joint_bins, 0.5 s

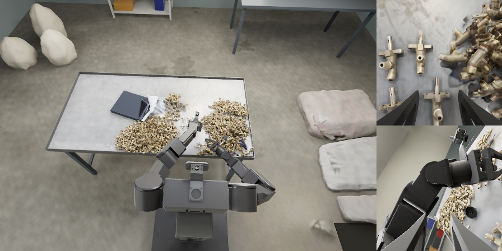R joints -19 33 50 -80 -105 31 6, 442 -76 132, 60 79 14, 38 -13 -91, 30. L joints 46 6 -46 42 33 22 -46, 618 -2 23, 54 -11 -84, -18 -98 1, 50. Camera -194 29 1373, 52 2 -86, 5 -100 1

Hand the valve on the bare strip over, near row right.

128 128 128 128 128 128 128 78 127 111 123 191 118 151 79 131
